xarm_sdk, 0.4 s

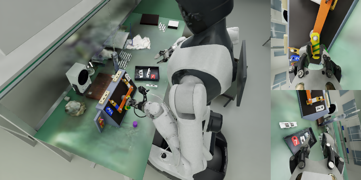R 273 -282 201, 60 73 -34, 62 -15 77, 36. L 329 119 118, 87 -20 -44, -49 -37 -79, 25. Camera 48 628 995, 26 -56 -79, -91 -41 0
right.set_servo_cartesian([272.8, -281.6, 201.0, 113.5, -32.5, 127.2])
right.set_gripper_position(254)
left.set_servo_cartesian([328.6, 119.0, 118.3, -119.3, -24.9, -89.3])
left.set_gripper_position(178)

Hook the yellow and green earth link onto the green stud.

right.set_servo_cartesian([272.7, -281.5, 201.0, 113.5, -32.5, 127.3])
right.set_gripper_position(258)
left.set_servo_cartesian([332.8, 119.5, 116.3, -119.2, -24.8, -89.3])
left.set_gripper_position(0)
